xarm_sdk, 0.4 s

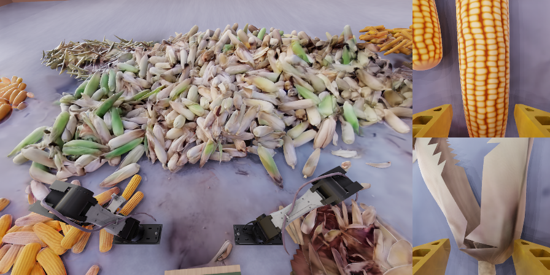R 247 -743 34, 45 -64 -63, -89 -26 -37, 56. L 103 411 42, 35 -25 -90, -55 -83 1, 55. Camera -126 -64 943, 63 3 -77, 1 -100 -3
right.set_servo_cartesian([247.3, -743.5, 34.0, -149.5, -43.3, -95.7])
right.set_gripper_position(504)
left.set_servo_cartesian([102.8, 410.9, 41.9, 179.2, -25.2, -33.4])
left.set_gripper_position(500)

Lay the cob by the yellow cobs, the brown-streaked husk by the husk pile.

right.set_servo_cartesian([236.4, -724.9, 84.2, -149.2, -42.9, -95.0])
right.set_gripper_position(507)
left.set_servo_cartesian([93.5, 417.9, 100.1, 179.3, -25.1, -30.3])
left.set_gripper_position(504)
